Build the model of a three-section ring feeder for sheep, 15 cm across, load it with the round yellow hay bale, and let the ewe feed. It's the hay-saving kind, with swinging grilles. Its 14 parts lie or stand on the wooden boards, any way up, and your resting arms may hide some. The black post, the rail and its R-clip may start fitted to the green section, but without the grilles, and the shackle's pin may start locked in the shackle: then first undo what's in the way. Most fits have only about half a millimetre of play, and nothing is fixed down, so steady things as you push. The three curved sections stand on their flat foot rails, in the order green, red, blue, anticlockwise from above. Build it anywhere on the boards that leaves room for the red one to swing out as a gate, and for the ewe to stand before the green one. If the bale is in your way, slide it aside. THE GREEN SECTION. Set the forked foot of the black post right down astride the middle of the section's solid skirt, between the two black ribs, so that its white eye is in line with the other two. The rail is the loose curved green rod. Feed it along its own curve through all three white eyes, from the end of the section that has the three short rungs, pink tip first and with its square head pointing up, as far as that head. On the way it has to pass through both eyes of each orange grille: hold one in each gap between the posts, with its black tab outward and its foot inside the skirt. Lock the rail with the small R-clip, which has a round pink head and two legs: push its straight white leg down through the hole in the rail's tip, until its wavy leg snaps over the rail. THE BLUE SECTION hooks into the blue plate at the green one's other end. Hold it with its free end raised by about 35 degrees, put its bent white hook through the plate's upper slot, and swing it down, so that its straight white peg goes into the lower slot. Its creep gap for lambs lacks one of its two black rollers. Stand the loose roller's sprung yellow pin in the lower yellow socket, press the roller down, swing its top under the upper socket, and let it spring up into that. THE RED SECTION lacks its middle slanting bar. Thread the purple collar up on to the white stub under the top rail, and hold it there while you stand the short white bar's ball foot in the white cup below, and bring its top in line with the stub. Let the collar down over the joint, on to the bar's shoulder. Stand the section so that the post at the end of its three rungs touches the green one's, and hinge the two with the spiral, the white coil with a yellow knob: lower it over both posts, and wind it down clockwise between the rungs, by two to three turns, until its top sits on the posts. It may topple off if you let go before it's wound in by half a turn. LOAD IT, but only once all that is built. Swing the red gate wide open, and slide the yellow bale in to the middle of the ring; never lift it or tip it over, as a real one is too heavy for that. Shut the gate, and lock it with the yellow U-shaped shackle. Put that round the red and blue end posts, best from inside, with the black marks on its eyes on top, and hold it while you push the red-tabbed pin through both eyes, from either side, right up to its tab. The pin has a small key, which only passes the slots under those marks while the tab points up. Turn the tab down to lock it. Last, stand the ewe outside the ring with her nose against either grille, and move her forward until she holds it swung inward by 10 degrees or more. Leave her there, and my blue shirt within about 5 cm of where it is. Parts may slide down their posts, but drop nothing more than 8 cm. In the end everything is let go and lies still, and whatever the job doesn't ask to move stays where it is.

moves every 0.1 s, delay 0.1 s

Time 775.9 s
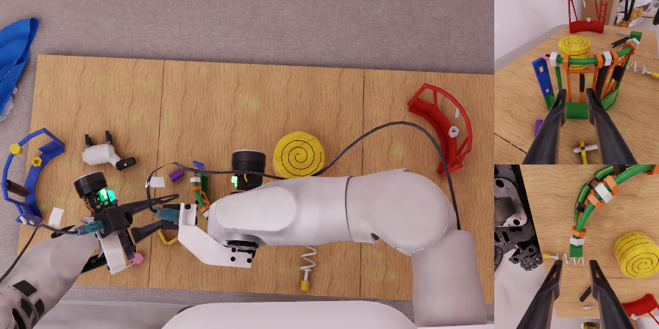C579 R499726272500600499506501600024e543670269 L478735282590518540541501409024e431694236

L497503515502494506500
L498502510502497504500
L499503509500497505500
L499505512499495507500
L499505514499494507500
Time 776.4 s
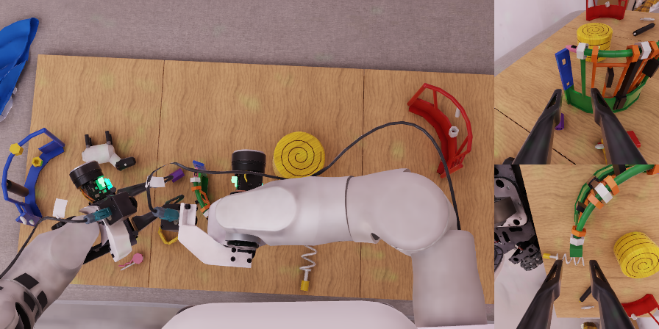C579 R499726272500600499506501600024e543670269 L477737288584527548548506413028e432695238

L499504511499496506500
L498504510498496506500
L497506512497494508500
L497507513497493509500
L499503508499496505500
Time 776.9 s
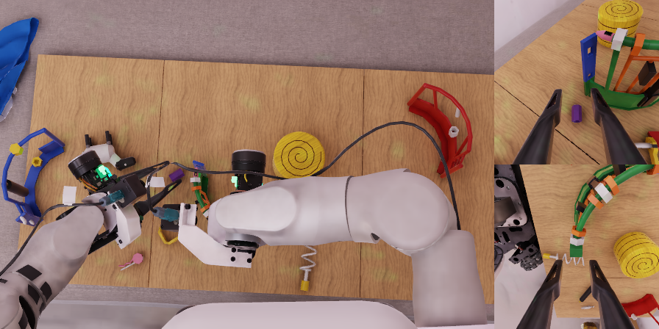C579 R499726272500600499506501600024e543670269 L475740294574540555556510418028e433695240

L498503507498497505500
L496505510496494508500
L496505511496494508500
L496505511495494508500
L493506511494492509500
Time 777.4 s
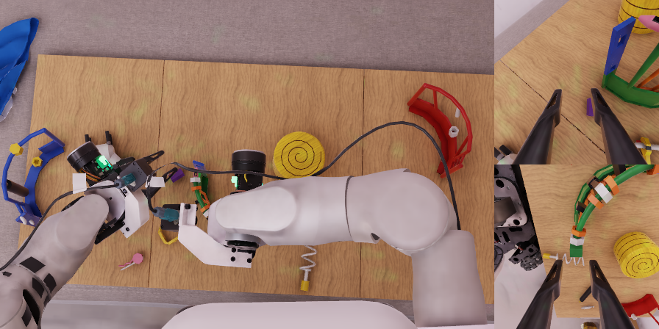C579 R499726272500600499506501600024e543670269 L473744298562553558562512423028e435694241

L495504509496494506500
L494504508495493507500
L492506509492491510500
L496502506495495506500
L495502504495494505500
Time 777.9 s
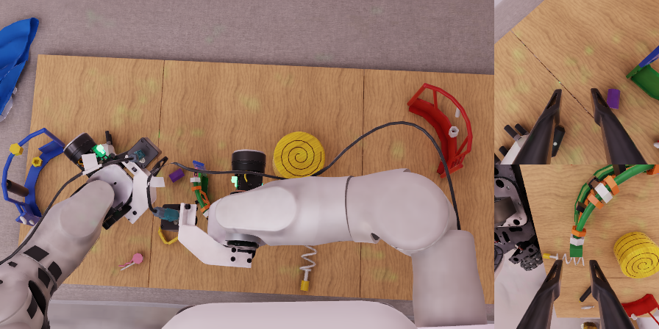C579 R499726272500600499506501600024e543670269 L469747302545568558570513430028e436694244

L491505505492491508500
L492504504490491509500
L492503503489491509500
L492502501489491509500
L492501499489491508500
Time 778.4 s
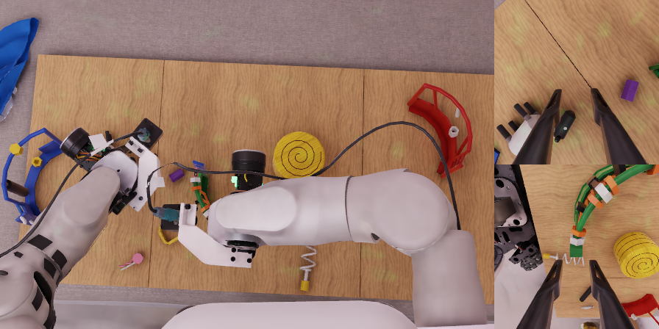C579 R499726272500600499506501600024e543670269 L464749303524583550579513440028e438693247

L493500496488491508500
L494500495488491507500
L495499493488492507500
L495498492487492507500
L497500489487493505500
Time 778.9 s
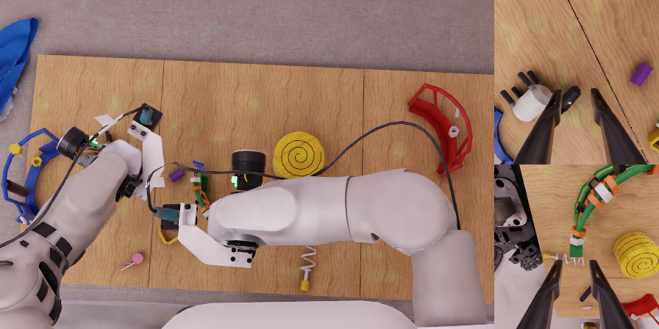C579 R499726272500600499506501600025e543670269 L460749300505595532587512452028e440691249

L498502487488494504500
L499502490491496503500
L501502490492497502500
L501503487491497502500
L501504486491497502500
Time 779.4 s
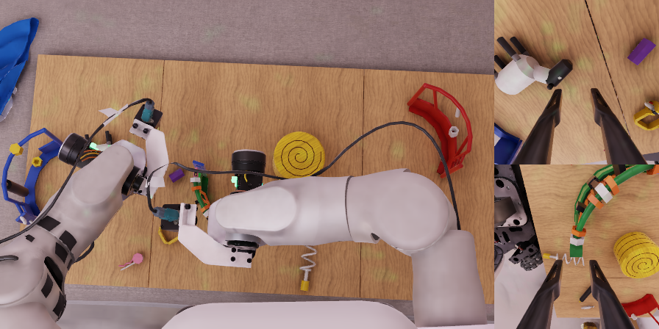C579 R499726272500600499506501600025e543670269 L459750294497599513590508458028e441691251

L501504489493498501500
L501504488493498501500
L501504486491498501500
L502504485491498501500
L501504487492498502500
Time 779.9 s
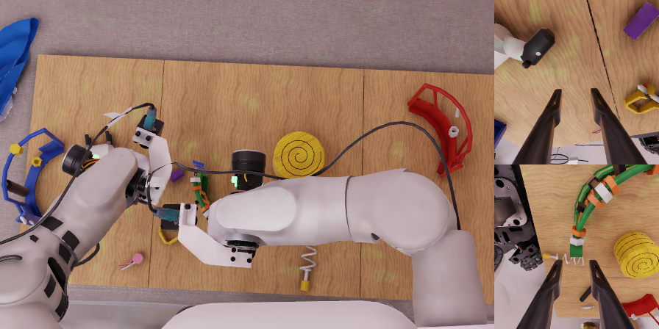C579 R499726272500600499506501600025e543670269 L459752287494600498592504462028e441692251

L501503486491498502500
L502503485491498501500
L502503485491498501500
L502503486492499501500
L501502487493499501500
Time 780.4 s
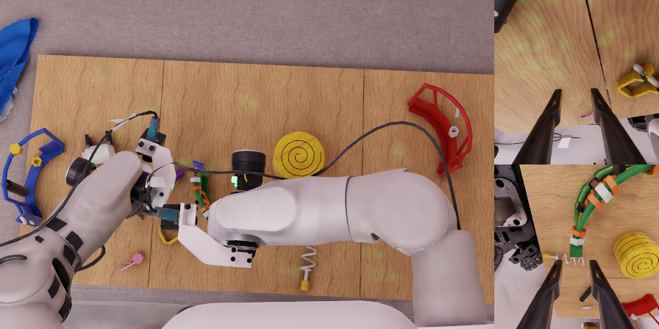C579 R499726272500600499506501600025e543670269 L460753280493598482594501465028e442692251

L501501488493499501500
L501501489493498501500
L501501490494498501500e501495505
L501501491495499501500e501494505
L499499494496500502500
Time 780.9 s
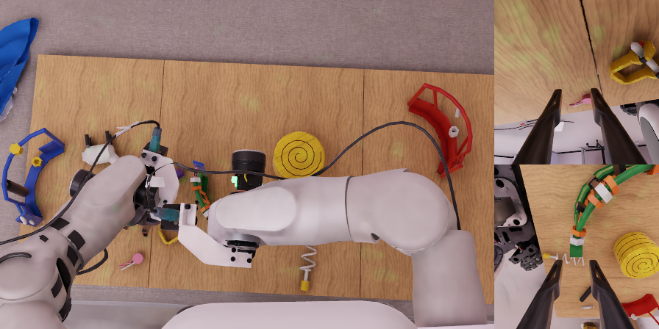C579 R499726272500600499506501600025e543670269 L461754274492595470595497468028e442692251

L500500495497500501500
L501500496497500501500
L501499495496500501500
L501499495497499501500
L501500496498499500500e501494505
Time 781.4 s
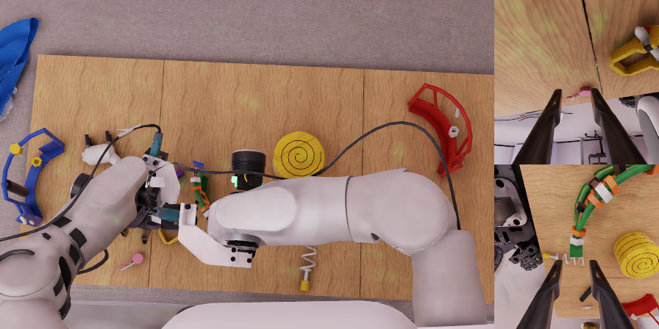C579 R499726272500600499506501600025e543670269 L461753271491593463595497469028e443691252

L500500496497500500500e501493506
L498499498
L500499497498500501500
L500500497
L500500497498499501500
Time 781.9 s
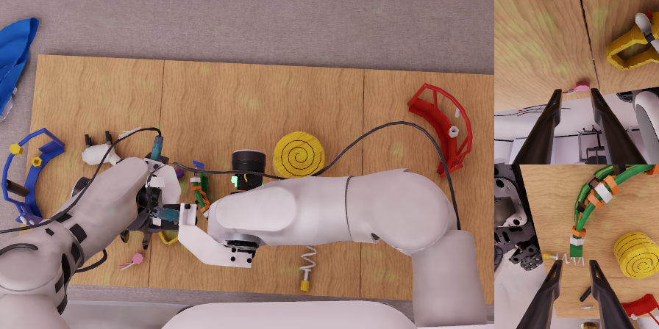C579 R499726272500600499506501600025e543670269 L461753269491591460595496470028e443690253

L501500496497500500500
L501500496e502495505
L500500496498500500500e502494505
L500499498498500501500
L501500498
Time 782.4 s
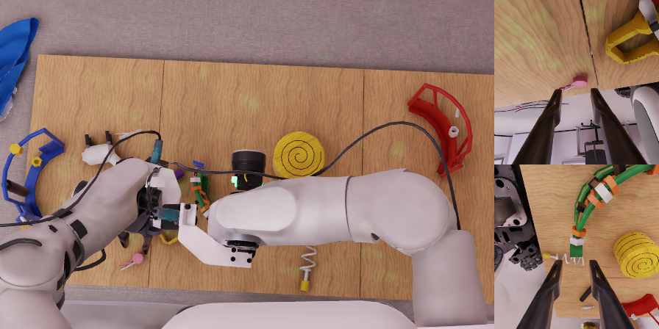C579 R499726272500600499506501600025e543670269 L461753267491589456596495472028e443689254

L500500498498500501500
L500500497
hold
hold
hold
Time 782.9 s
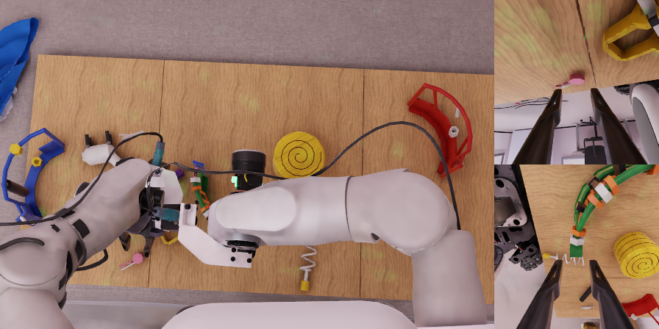C579 R499726272500600499506501600025e543670269 L462753266491588454596495472028e444689254

hold
L499505496
L499509494
L499510493
L499508495
L499507496
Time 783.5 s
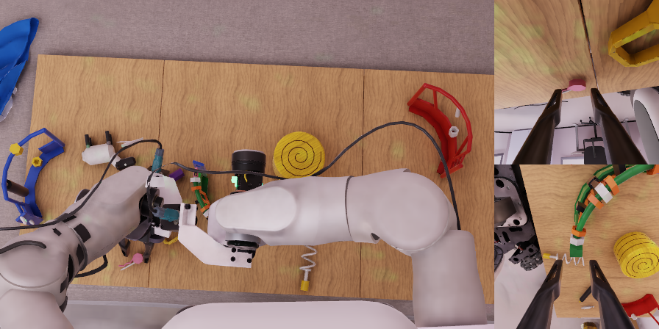C579 R499726272500600499506501600025e543670269 L461756264491588453596495472028e444690253

L500504498500500500472
L501502499500500500472
L501501500500500500486
L501501500500500500487
L501501500500500500487
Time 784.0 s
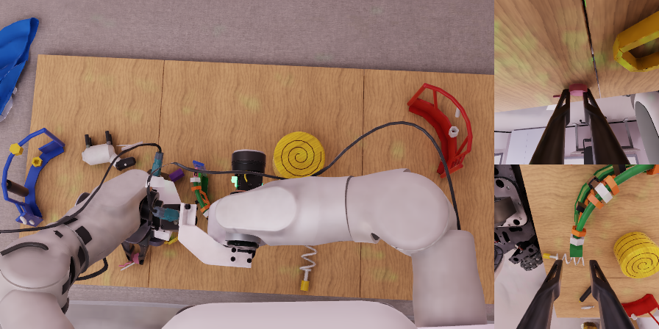C579 R499726272500600499506501600025e543670269 L461757263491588453596496472014e444691253

L501501500501500500487
L501495500
L501489500
L500489501e496488505
L500489501e496487505
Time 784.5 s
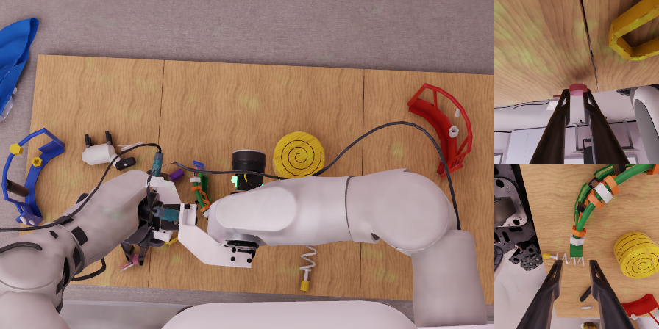C579 R499726272500600499506501600025e543670269 L461755263491588453596496473014e442689253

L499486501
L500485501
L500487501
L500493501
L500498501
